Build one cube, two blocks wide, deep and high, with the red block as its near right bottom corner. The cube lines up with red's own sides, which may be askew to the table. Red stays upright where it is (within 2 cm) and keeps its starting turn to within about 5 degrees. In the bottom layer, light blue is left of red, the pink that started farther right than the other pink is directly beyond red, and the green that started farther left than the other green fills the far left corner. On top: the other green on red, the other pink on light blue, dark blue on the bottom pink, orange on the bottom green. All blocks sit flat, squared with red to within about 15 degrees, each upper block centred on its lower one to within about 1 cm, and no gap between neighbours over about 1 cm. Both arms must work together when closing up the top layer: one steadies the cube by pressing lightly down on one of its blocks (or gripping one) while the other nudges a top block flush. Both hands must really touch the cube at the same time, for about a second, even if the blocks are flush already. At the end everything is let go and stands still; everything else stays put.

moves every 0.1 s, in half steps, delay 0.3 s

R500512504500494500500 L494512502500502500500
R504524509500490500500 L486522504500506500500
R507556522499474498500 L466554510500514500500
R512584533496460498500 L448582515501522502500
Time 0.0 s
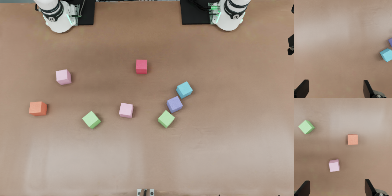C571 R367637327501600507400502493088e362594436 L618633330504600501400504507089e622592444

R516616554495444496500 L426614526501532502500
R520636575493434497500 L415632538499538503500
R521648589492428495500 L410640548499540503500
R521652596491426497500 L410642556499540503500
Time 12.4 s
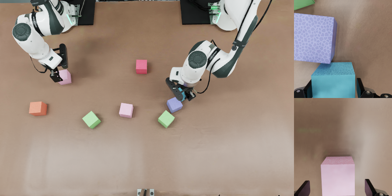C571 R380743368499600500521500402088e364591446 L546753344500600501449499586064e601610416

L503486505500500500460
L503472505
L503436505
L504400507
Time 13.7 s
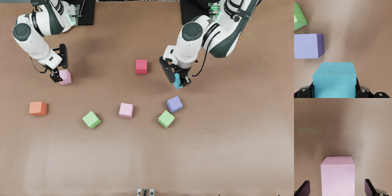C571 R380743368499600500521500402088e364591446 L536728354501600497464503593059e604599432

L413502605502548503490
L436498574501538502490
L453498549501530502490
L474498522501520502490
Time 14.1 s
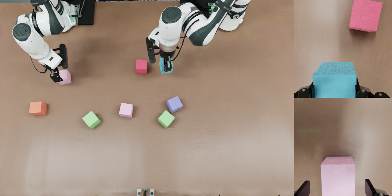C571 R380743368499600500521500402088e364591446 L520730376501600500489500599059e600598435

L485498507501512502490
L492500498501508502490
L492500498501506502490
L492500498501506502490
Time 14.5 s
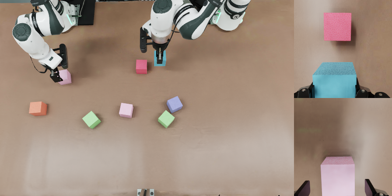C571 R380743368499600500521500402088e364591446 L514730385501600500501500600059e598598437

L492500498501506502490
L492500498
L493500497
L494500499
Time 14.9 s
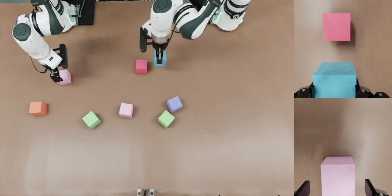C571 R380743368499600500521500402088e364591446 L514730385501600500503500600059e598598437

L494500499
L494500499
L494500499
L494500499
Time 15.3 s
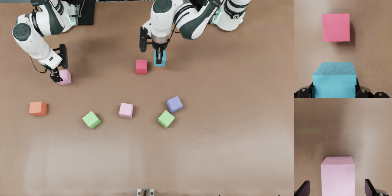C571 R380743368499600500521500402088e364591446 L513730384500600500505500600059e598598437

L494500499
hold
hold
hold
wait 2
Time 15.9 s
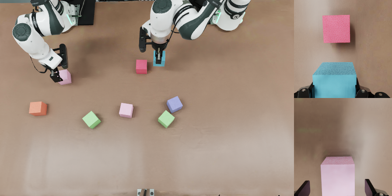C571 R380743368499600500521500402088e364591446 L513730384500600500505500600059e598598437

hold
R498508497 L493506500
R497516495 L485512498502502499490
R497528492 L481536496
R497538492 L479560497
R499546491 L485578495
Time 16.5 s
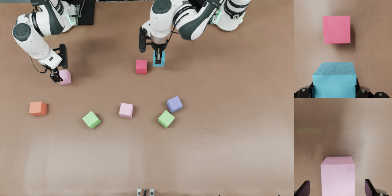C571 R379743368499600500521500402088e364591446 L512730384500600500505500600059e598599436

R500548493 L488590496
R500544496 L487588494
R502538499 L484580494
R501524497 L473558496494500499490
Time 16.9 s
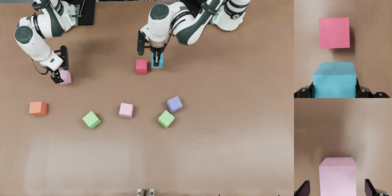C571 R379747368499600500521501402088e365592442 L510737384500600503506497600059e595602431

R502514496 L463540495493500500490
R501504494 L463522495493500500490
R503500493 L468514494492500498490
R501500494498498497460 L479508492492498498490
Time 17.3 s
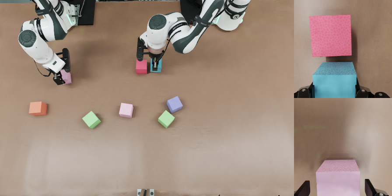C571 R379752369499600501521501402088e366594437 L508749385500600504507496600059e591607425

R502502496498498497460 L490504492493498497490
R501502497498498497460 L497504492493498497490
R502502499499500498460 L500502493493498497490
R501502502499500498460 L503502493493498497490
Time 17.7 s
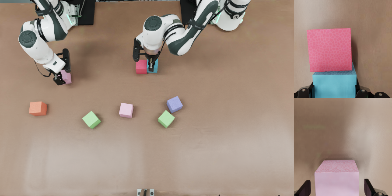C571 R379753368499600501522501402079e367594436 L504751385499600503507497600059e588610423

R502504503500500500460 L501502494493500497490
R502492503500500500460
R500478504500500500460
R507444503 L500502500497500499530
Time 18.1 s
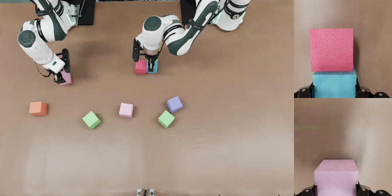C571 R379752367500600500522500402055e367594436 L504751384499600502506498600059e587610423

R512410504500498500490 L502506499500500500530
R554394503500482500490 L502504499500500500530
R596390502500468500490 L502504499500500500521
R635410504500454500490 L500490500501500502508
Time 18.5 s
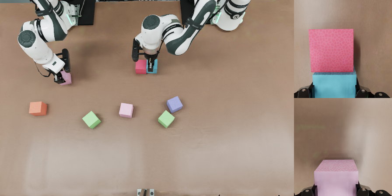C571 R379752367500600500522500403055e366594437 L503751384500600500507500600063e587611424

R655436505500448500490 L500478500
R661458503503446501490 L501442494501498502500
R659472500503444501490 L506406491501494502500
R658480494504444502490 L525400451502480499500
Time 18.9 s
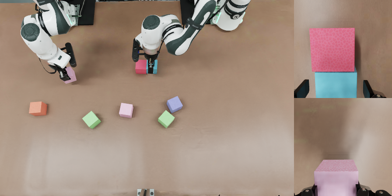C571 R393740366500600499538499407055e367591445 L504751384500600500506500600088e587610424

R659488488505444504490 L545406414504464500500
R659492486505444504490 L562434377504452500500
R659492481503444505490 L569464359507444500500
R657492478502444506490 L565486354508440502500
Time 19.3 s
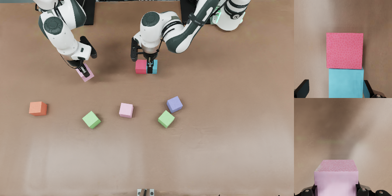C571 R418735367502600498563497422055e371592445 L503743379500600498502502600088e589608425

R656490476501442509490 L556496355509440503500
R654490473501442509490 L545502355509440503500
R653490471499442510490 L539506354510440505500
R653490468498442508490 L535508351510440505500
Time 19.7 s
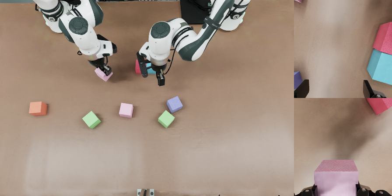C571 R443734367504600500582497443055e379596438 L514735355501600496475504597088e593608423

R653490468497442509490 L534508350510440505500
R639490468497448509490 L530524365510444505500
R626492467495452510490 L522538379509450506500
R591494468495464510490 L509550421510466508500
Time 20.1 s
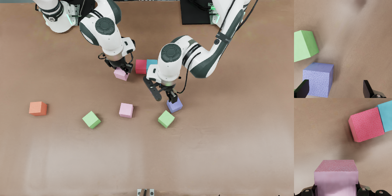C571 R468732366504600501595496470055e387602429 L523735332502600496447504584088e593614415

R562494467495474510490 L496554457510480508500
R528494470494484509490 L489538486510490508500
R506492472492492510490 L487518501509494506500
R492490477492496510490 L489502505509496506500
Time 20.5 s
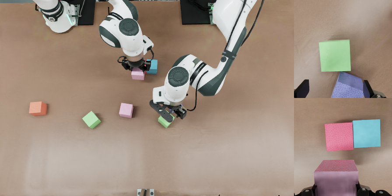C571 R488732365504600503600496492055e396609423 L528739314503600496429505570088e591624406

R485490481493496512490 L490494506507496507500
R486488483493496512490 L492494510509498506500
R486490483493498512490 L491496513509498506500
R490490485494500509490 L495498510508500505500
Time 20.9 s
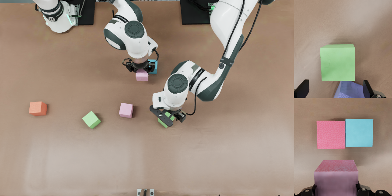C571 R491732364505600503600495496055e398612420 L528743312502600497427504569088e590628404

R495494489496502505490 L497500507505500504500
R497500495
R498502497
R499504498
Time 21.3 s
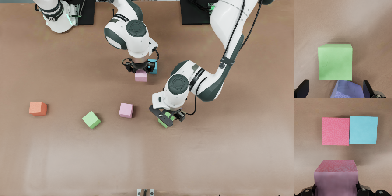C571 R490731362501600501600499499055e398612420 L527743313501600499426501567088e590628404

hold
hold
hold
hold
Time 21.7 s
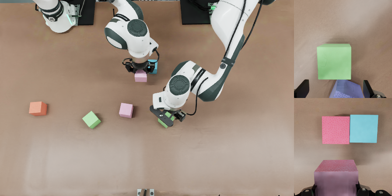C571 R490731362500600501600500498055e398612420 L527743313500600500426500567088e591628403

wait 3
R494508502500502500490 L499504491
R488518503500504500490 L499510484
R486544504 L501524483
R487566506500504500490 L501536483
R492582505 L501544487
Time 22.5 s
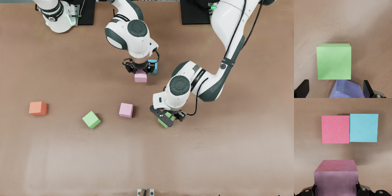C571 R490731361500600501600500497055e399613420 L527743313500600501426499568088e591629403

R496590505 L500546488
R499582513 L498540494
R500568519 L499532498
R501546531 L500518496
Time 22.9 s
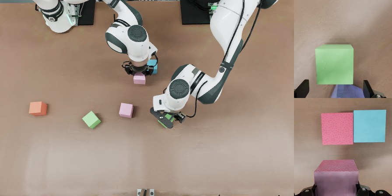C571 R488739362498600501600502495055e400615418 L527748313500600502426499567088e590632402

R499526536 L500508496
R499512536 L501500494
R497506533 L501498494
R493502523 L501498494
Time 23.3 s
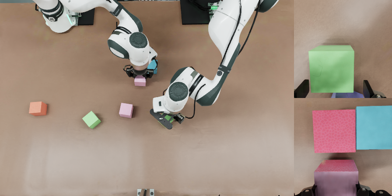C571 R488750364498600502600502495055e403619416 L527752313499600502426498567088e590634401

R490498514 L502498496
R488496508 L504500500
R489494505 L506500501
R489494505 L507502503498502497460
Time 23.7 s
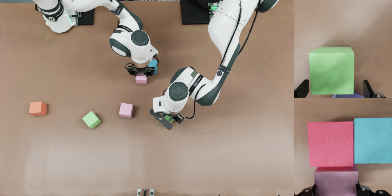C571 R489752368498600502600502495055e404619417 L527752312499600502426498567088e590634400

R489494505 L505500504498502497460
R487492506 L505498504499502498460
R487490506 L504496502499502498460
R489494505497500499534 L506496501499500498460
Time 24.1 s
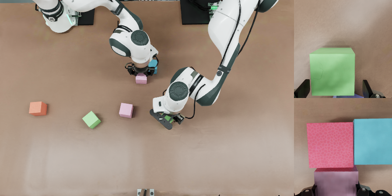C571 R490752368499600501600501495055e404619417 L527753312499600501426499567078e590634401

R492498503499500498534 L506496501499500498460
R497500499500500500534 L504484502500500500460
R499502498500500500525 L504470502
R502488496500500500514 L501442502
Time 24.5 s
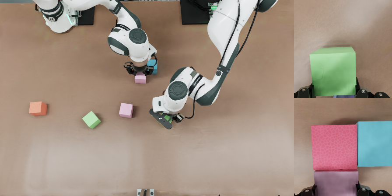C571 R488752369500600500600500495059e403618418 L527753312499600500427499568059e589634401

R505474497 L502418503
R499440491500502500500 L504402507
R492408488500504500500 L504392509
R455410460503516501500 L500396526504506500490
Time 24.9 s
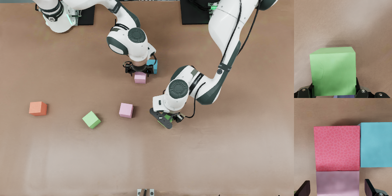C571 R488751369500600500600500495088e402617418 L527749311499600499427500568059e590632402

R423422435506526501500 L494404539507512500490
R396452412507536500500 L487434568507526500490
R384480401509542499500 L483460589507536500490
R384496396511546498500 L483486606506544501490
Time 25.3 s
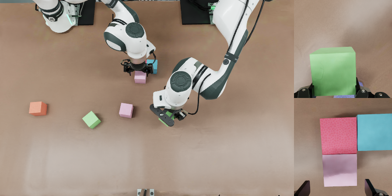C571 R485741364500600496600500492088e398613420 L527734311500600497428502569059e592625406

R389502398511546498500 L484500612506548501490
R395502399509546496500 L485506610503550501490
R401498397508546495500 L484504605501550502490
R405496392508546495500 L485502602501550502490
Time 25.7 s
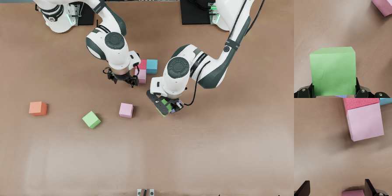C571 R466736346498600496596500472088e390609419 L524727322500600500441500581059e593617411

R409494387508544495500 L484500601499548503490
R411498384508544495500 L484498598499548503490
R413506380508544495500 L484498598499550503490
R430530388509540492500 L483496596499550503490
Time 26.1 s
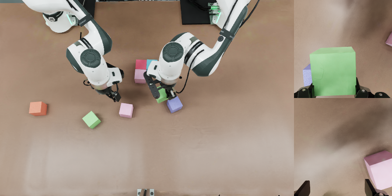C571 R446736330498600496587500451088e385610415 L521730338501600501463499593059e595611417

R443552396509536492500 L484496593499550503490
R477566427510526494500 L486494575498540501490
R503570453510516494500 L489492557498532501490
R527554476510508494500 L492490529499518503490
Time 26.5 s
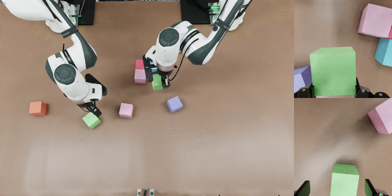C571 R427734313497600496575499433088e381612411 L518731354501600501488499599059e596606423

R535536485507504493500 L494488509499510503490
R535520487506502491500 L492488495
R533510488505502492500 L490488492
R534510490505502492500 L490488492
